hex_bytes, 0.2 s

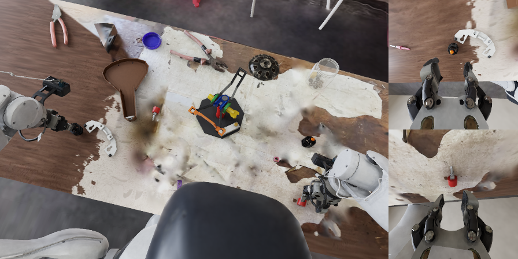R 375 799 25, -10 96 -24, 92 -1 -39, 42. L -437 731 270, -4 98 21, 93 11 -36, 54. Camera 868, 0 95 32, 100 0 0

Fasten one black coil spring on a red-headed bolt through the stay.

800800800800800800A428217E28A379F72B75D8B4
